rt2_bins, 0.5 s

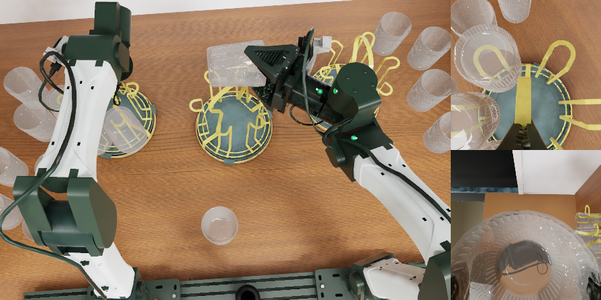R 373 -24 335, 57 82 0, 0 0 -100, 78. L 428 300 213, 29 51 -81, 88 -48 2, 4. Camera 15 32 903, 34 0 -94, -6 -100 -2

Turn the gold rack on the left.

0 128 128 129 128 128 128 154 128 130 128 129 128 56 255
